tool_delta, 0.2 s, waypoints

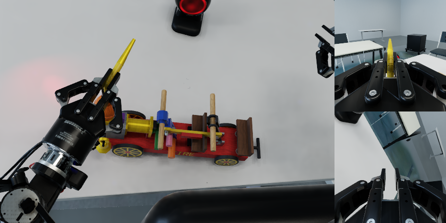R 459 641 518, -15 47 87, 42 -77 48, 19. L 0 612 346, 45 -5 89, 89 2 -45, 13. Camera 883, 15 89 42, 99 -16 0

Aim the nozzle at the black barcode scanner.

R500500500500500500502 L494500499500499500487
